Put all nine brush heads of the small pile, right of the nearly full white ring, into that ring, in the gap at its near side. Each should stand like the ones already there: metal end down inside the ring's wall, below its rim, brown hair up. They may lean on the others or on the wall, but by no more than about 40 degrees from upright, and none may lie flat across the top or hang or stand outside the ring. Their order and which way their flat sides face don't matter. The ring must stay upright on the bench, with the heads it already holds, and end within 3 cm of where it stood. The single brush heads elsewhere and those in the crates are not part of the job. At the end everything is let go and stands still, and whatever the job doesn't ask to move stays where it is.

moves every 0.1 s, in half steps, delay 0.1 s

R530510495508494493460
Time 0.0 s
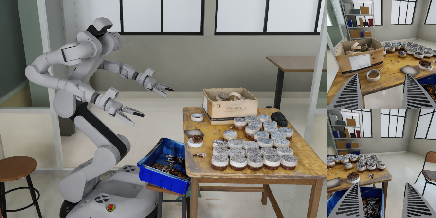C520 R470664649588536468467496406119e326618724 L515667778586540468465500406119e361611831

R559522491516488486460
R591532486521476477460
R611536483524466472460
R622538479514458480460
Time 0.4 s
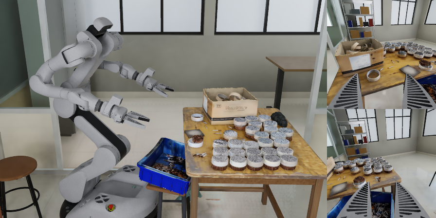C520 R482670648594529484480512403055e335634715 L515667778586540468465500406119e361611831

R623534476504454488467
R620536477489452506482
R612536474478454521494
R596530477469460533500
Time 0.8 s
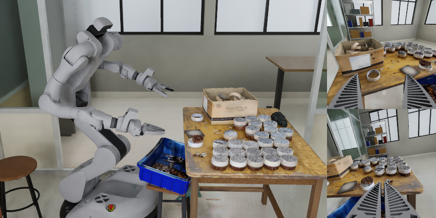C520 R508681645593531518515512402007e358653681 L515667778586540468465500406119e361611831

R582530479465464538500
R569526479465468543500
R564522472465472545500
R560516467463476545500
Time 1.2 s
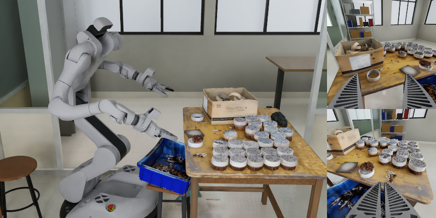C520 R519689646576558529535501406008e378651653 L515667778586540468465500406119e361611831

R561510458463480545500
R566500452465484545500
R569494451465484545500
R573498454466484547500e703388489
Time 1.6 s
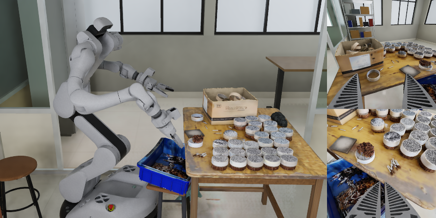C520 R526700644545586525551498414008e409637637 L515667778586540468465500406119e361611831

R577500459467486548500e711382529
R569496466472488540500e681396553
R561490475477490530500e647414570
R547478489489494510500
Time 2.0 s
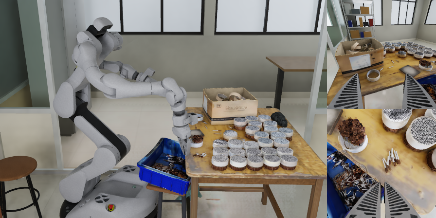C520 R533708639512599511560501420008e440621640 L515667778586540468465500406119e361611831

R528480500
R508494499
hold
hold
